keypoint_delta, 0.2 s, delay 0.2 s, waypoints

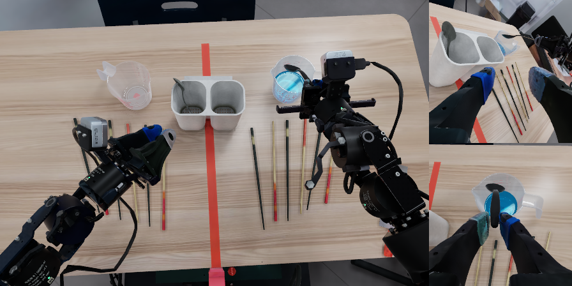R 185 576 285, -9 61 79, 99 2 10, 9. L -78 532 176, 66 18 73, 64 -65 -41, 35. Camera 754, 1 96 28, 100 -1 0

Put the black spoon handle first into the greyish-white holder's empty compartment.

R500503472482448525463451527 L521490516501506500499521493
